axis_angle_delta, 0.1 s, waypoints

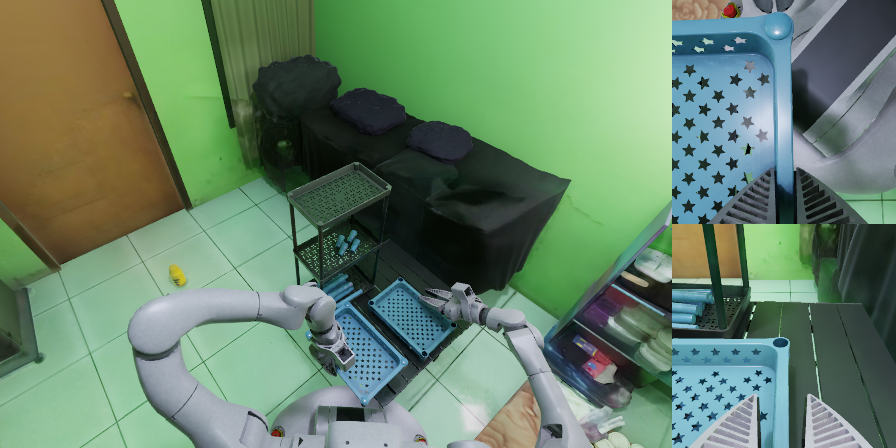R 601 -266 80, 61 60 -52, 70 -72 -1, 34. L 274 55 150, -8 -17 -98, -69 72 -7, 12. Camera -125 59 1187, 70 2 -72, 5 -100 2

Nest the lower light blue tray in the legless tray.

right position: 0.4 -2.4 1.6; rotation: 0.62 0.66 -0.43 0.3; gripper: 3.5
left position: 1.7 -2.0 -0.2; rotation: -0.90 -0.31 -0.32 0.3; gripper: 0.1
